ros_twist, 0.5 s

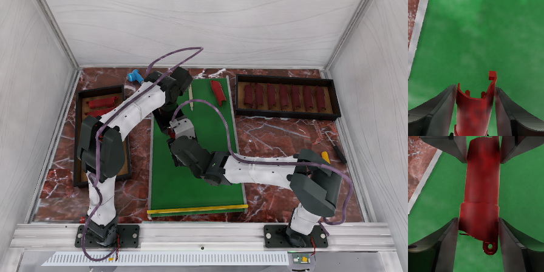R 260 72 128, 77 41 -48, 47 -88 0, 41. L 341 108 120, 21 11 -97, 46 -89 0, 37. Camera -182 6 952, 51 -1 -86, 0 -100 1

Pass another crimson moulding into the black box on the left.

right_twist: {linear: {x: 0.000, y: 0.000, z: 0.000}, angular: {x: -0.01, y: 0.01, z: 0.00}}
right_gripper: {position: 0.064}
left_twist: {linear: {x: -0.001, y: 0.000, z: 0.000}, angular: {x: 0.00, y: 0.00, z: -0.01}}
left_gripper: {position: 0.016}
